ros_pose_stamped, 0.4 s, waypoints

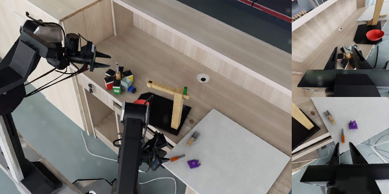R 339 -231 61, 72 -41 -57, -49 -87 1, 27. L 505 239 167, 66 -72 -22, -75 -58 -33, 39. Camera -151 -547 1073, 50 43 -75, 65 -76 0
right_pose: {position: {x: 0.3389, y: -0.2306, z: 0.0610}, orientation: {x: 0.857, y: -0.223, z: 0.449, w: 0.121}}
right_gripper: {position: 0.0273}
left_pose: {position: {x: 0.5046, y: 0.2388, z: 0.1668}, orientation: {x: 0.648, y: -0.434, z: 0.607, w: 0.151}}
left_gripper: {position: 0.0392}

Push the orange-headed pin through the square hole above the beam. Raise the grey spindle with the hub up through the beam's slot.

right_pose: {position: {x: 0.3371, y: -0.2320, z: 0.0569}, orientation: {x: 0.858, y: -0.222, z: 0.447, w: 0.121}}
right_gripper: {position: 0.0284}
left_pose: {position: {x: 0.5070, y: 0.2429, z: 0.1332}, orientation: {x: 0.717, y: -0.346, z: 0.573, w: 0.195}}
left_gripper: {position: 0.0386}
